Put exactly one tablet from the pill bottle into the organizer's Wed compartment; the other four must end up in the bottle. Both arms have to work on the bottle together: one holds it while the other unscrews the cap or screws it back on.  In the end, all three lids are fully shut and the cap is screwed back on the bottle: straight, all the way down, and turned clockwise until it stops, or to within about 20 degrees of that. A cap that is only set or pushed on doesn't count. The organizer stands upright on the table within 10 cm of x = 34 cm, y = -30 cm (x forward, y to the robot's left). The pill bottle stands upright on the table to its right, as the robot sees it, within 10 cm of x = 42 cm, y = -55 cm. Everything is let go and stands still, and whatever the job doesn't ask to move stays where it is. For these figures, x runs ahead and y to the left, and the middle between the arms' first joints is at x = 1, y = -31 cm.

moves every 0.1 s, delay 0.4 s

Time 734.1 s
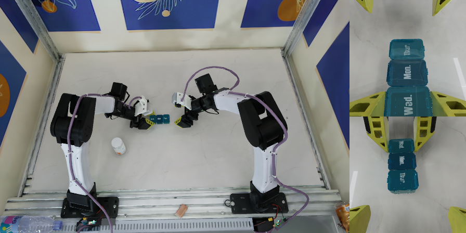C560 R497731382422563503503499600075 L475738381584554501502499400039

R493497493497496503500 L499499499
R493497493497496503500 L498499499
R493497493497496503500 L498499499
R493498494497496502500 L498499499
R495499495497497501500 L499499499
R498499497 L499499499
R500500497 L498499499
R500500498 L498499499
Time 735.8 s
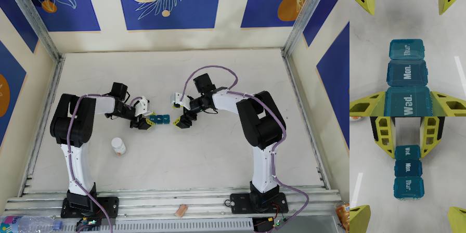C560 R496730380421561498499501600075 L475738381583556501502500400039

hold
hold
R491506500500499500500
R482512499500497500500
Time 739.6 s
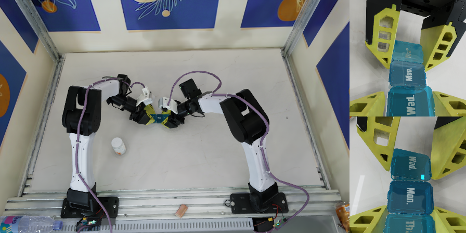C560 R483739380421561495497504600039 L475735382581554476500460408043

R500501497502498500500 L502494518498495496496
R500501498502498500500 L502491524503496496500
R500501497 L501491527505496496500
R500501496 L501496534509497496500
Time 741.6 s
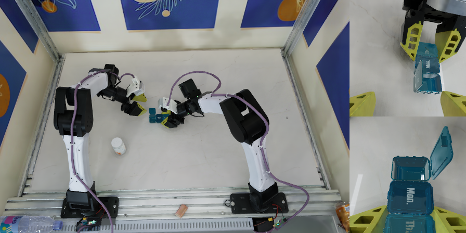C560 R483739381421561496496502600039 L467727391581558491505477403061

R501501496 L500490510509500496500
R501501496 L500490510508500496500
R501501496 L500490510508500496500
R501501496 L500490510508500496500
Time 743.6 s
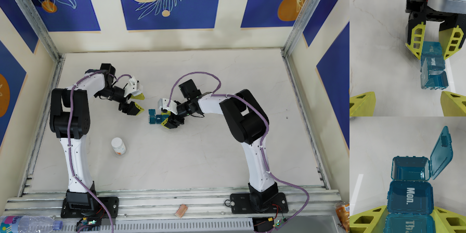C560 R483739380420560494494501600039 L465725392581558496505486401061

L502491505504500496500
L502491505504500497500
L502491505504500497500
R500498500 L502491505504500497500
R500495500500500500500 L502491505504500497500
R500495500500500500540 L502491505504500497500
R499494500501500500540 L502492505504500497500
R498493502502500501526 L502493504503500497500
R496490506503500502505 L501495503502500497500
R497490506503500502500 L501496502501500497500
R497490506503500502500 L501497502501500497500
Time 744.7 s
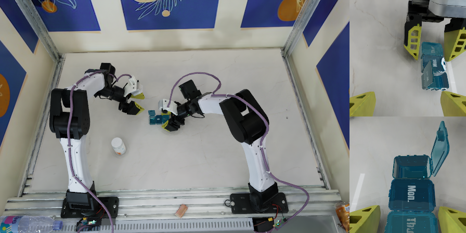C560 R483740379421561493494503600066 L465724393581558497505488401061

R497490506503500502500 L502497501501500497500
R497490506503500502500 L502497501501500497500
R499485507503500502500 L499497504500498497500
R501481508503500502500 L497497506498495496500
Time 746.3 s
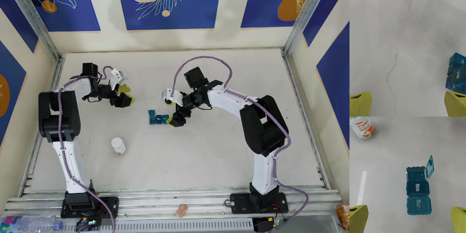C560 R489717375426568499501504600079 L451723404583550523542471414069

R464479492501519489495 L482486515496486489500
R464483493501520489495 L482485515496487488500
R466492495500522488500 L482484514497487488500
R479502501499519489500 L488486511498491491500
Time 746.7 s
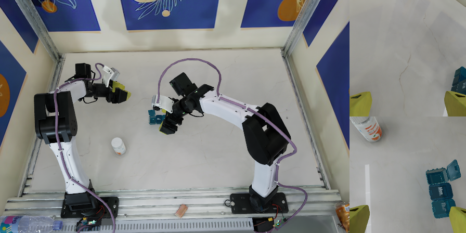C560 R483715365437578502512507599077 L446721408583546533552461424069

R480507500499518489500 L486485510498491490500
R477506499499518489500 L484483510498490489500
R472502499501517491500 L482483509498489488500
R468505492501514492495 L479482509497488487500
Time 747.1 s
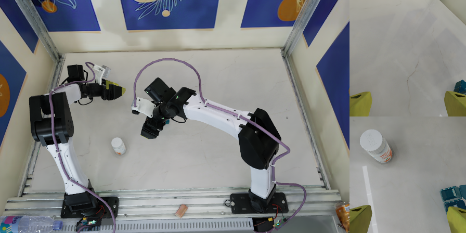C560 R469708357445583509523505597073 L440719411581541542558451435069

R472508492501513493495 L480480510498489487500
R477509498501513494500 L483481509499491489500
R481509501501512495500 L488483507500494491500
R483508503502511496500 L492486506502496494500
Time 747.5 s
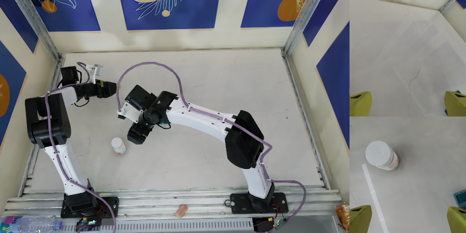C560 R461710353454588512533505594072 L435717412579536549560442445069

R484506504503509497500 L495488505502497495500
R485505504503508497500 L496490504503498496500
R487505504503507498500 L496491504503498497500
R490505506503507498500 L496491503503499498500
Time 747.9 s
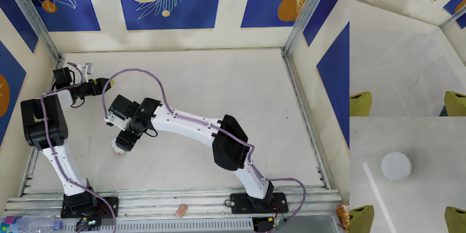C560 R453712347460591513539504592068 L430714414577531555559433455069

R491505507503506498500 L497492503504499499500
R489504507503506499500 L498493503504500500500
R488504507503506499500 L499493503504500500500
R489505505503506499500 L499494503504500500500
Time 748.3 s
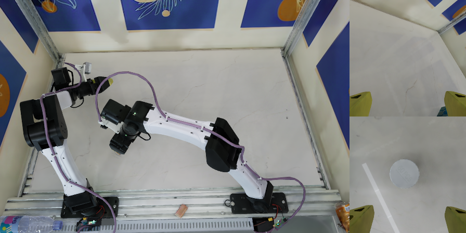C560 R449713345463592514542503591068 L429713414577529557557430458069

R491505507503505499500 L499494503504500500500
R494505508503505499500 L499494503504500500500
R495504510503505500500 L499494503505500501500
R495503511504505500500 L499494503505500501500
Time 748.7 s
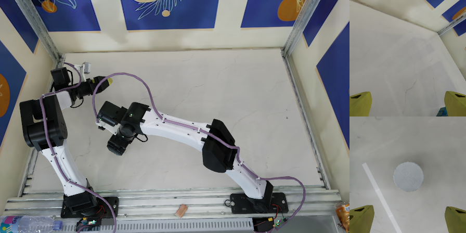C560 R448713344464592514543503590068 L428712414577528557557429458069

R494502511504504500500 L499494503505500501500
R494503511504504500500 L499494503504500501500
R494502510504504500500 L499494503504500500500
R494503510504504500500 L499494503504500500500
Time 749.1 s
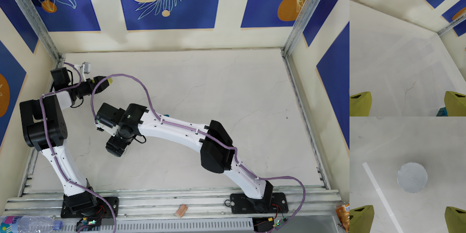C560 R447714343465593514544503590068 L428712414577528557557429459069

R494503510504504500500 L499494503504500501500
R494503510504504501500 L499495503504501501500
R494503510504504501500 L499495502504501501500
R494503510503504501500 L499494503504500501500
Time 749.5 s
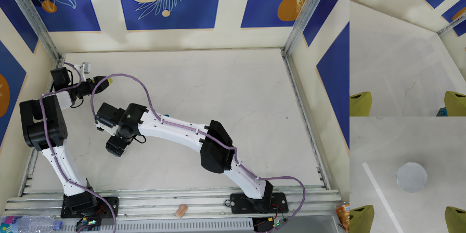C560 R447714343465593514544503590068 L428712414577528558557429459069

R494503510504504501500 L499495503504500501500
R494503510504504501500 L499495503504500501500
R494503510504504501500 L499495503504501501500
R494503510504504501500 L499495503504500501500
R494503510504504501500 L499495503504500501500
R493503509503503501500 L499495503504500501500
R493502507502502501500 L499495503504501501500
R493500505 L499495503504500501500
R494496504 L499495503504500501500
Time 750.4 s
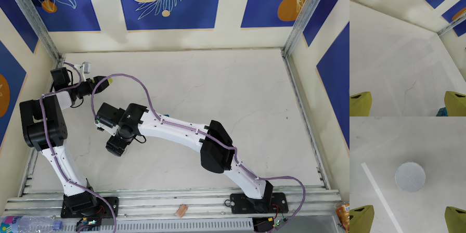C560 R447714344466593515545502589068 L428712414577528558557429459069

R495494504501501503500 L499495503504501501500
R495495503 L499495502504501501500
R495495503 L499495502504500501500
R495495503 L499495502504500501500
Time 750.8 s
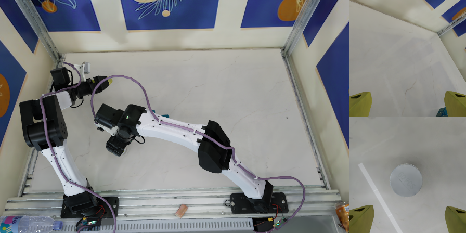C560 R447716345467593517547500589068 L428712414577528558557429459069

R490504504 L499495502504500501500
R485510505 L499496502504500501500
R483513506501500502495 L499496502504501501500
R483514506502500502495 L499497502
R485509505502500503500 L499497502
R486504505502500503500 L499497502
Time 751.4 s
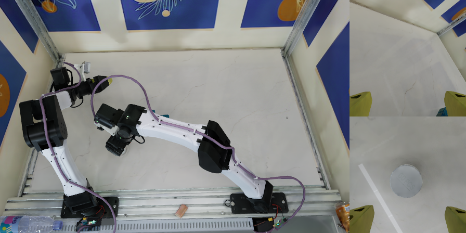C560 R446716345467593517547500588068 L428711414577528558557430458069

R486502505502500504500 L499497502
R487503505501500503500 L499497502
R490505504 L499497502
R490505504 L499498502
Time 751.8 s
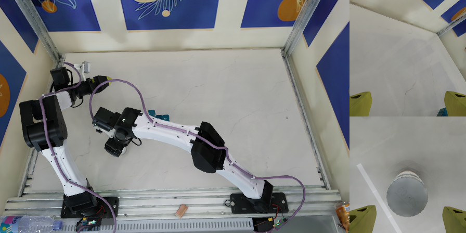C560 R444722346468593517547500588064 L428711414577527558557430457069

R492505504 L499498502
R492501504501500503500 L499498502
R492499504501500503500 L499499502
R493498503501500503500 L499499502
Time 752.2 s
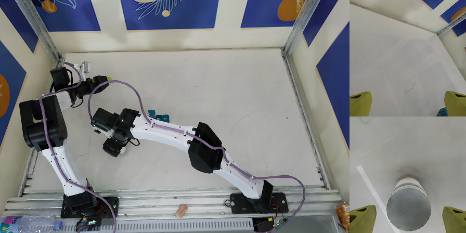C560 R442724347468593517547500588064 L428711414577527558557430457069

R494498503 L499499502
R494498503 L499499502
R494499503 L499499502
R494499503 L499499502
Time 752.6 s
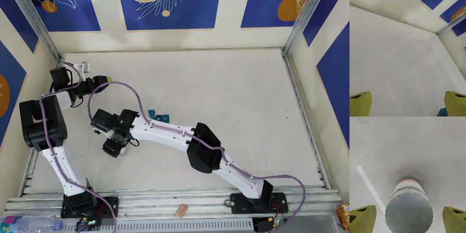C560 R441726347468593517547500588064 L428711414577527558557431456069

R494499503 L500499502
R494498503 L500499502
R494498503
R495498503
R496498502
R496498502
R496498502
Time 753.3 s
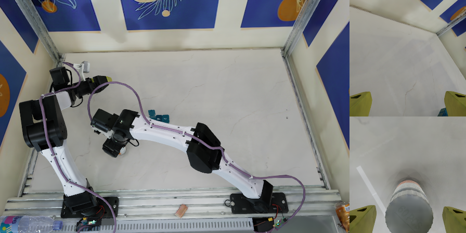C560 R441726347467593517547500588064 L428711415577527558557431455069

R497498502
R497498502
R497498502
R497498502
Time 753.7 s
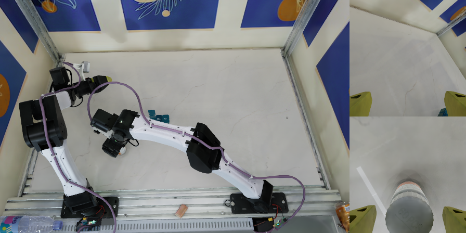C560 R440726347467593518547500588064 L428710415577526558557431455069

R497498502
R497498502
R497498502
R497498502
R497498502
R497498502
R497498502
R497498502501500501492
R497498502501500501492
R497498502501500501484
R497499501501500501484
R498499501501500501484
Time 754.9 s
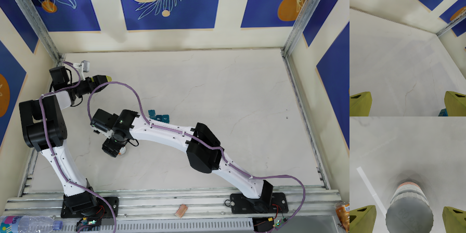C560 R440726347467593518547500588062 L428710415577526558557432455069

R498499501500500501484
R498499501500500501484
R499499501500500501492
R499499501500500501492
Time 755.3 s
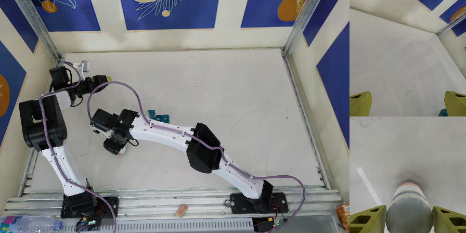C560 R440725348466592518547500588042 L428710415577526558557432455069

R499496500500500501492
R500493500499501502490
R504487500497502504490
R507480500496504506490
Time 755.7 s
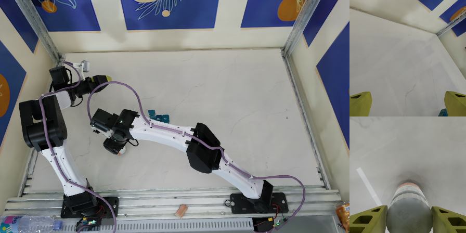C560 R440725348466592518547500588041 L428710415577526558557432455069

R515474502492506510490
R522466502488509514490
R531461509483512521490
R531457516481515527490
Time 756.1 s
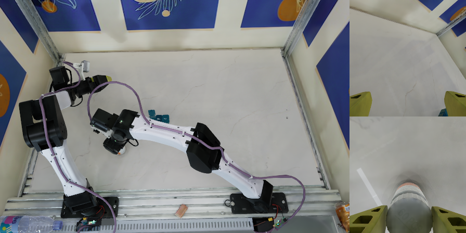C560 R440725348466592518548500588041 L428710415577526558557432455069

R531455519479517533490 L504501498498499497500
R527455520478518537490 L507500496496499495500
R526457517478517539490 L516500489491500489500
R525458516478517540490 L525501482486501485500
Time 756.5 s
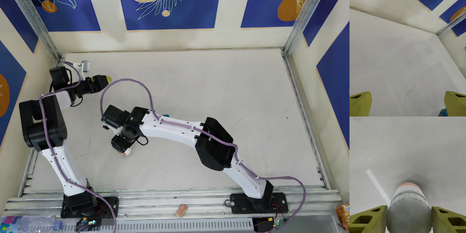C560 R449724349462592512556513582041 L428710415577526558557432455069

R525456515478516541490 L539499472481503479500
R525454515479516541490 L548491467479505476500
R526452515479516541490 L552483462479506475500
R528451515480515541490 L552473460480507475500
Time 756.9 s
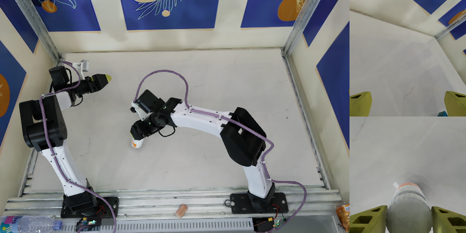C560 R464720357442581506567543560041 L429710415577524559555428458069

R529450514481515541490 L550469457481508477500
R531450514482514541490 L549469454481510478500
R531450512484514540490 L546472451480511480500
R532449512485513539490 L544474449479512481500
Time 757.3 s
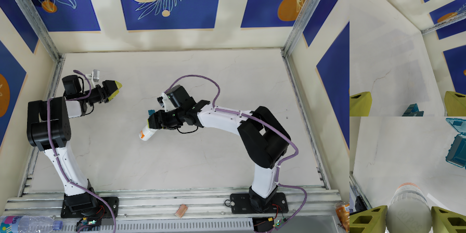C560 R476718363422562507561574529041 L443714405584519550535409476069

R528449509489510535490 L543476447480513484500
R525449507492508531490 L542476447481513486500
R518455502496504525490 L537478452485513489500
R515464498498502520490 L533480457488512491500
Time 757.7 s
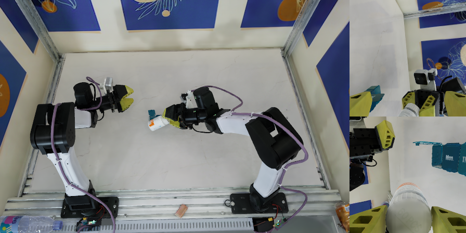C560 R488715370409539517538592496041 L458709392592510538513401494069

R510473494501499514490 L524483468492508494500
R507481492502498509490 L518486475495506496500
R504487492503497505490 L509488484497503497500
R504491491503497503490 L504490489
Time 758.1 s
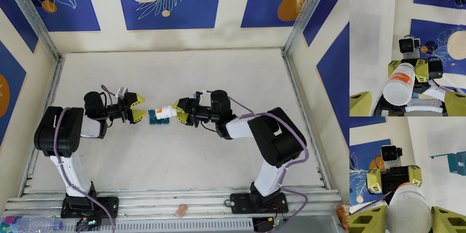C560 R496707375405518527512597480041 L471706378597504522501401513069

R504493491503497502490 L502492491
R504493491503497502490 L501494492
R504493491503497502490 L501495492
R504493491503497502490 L501496492
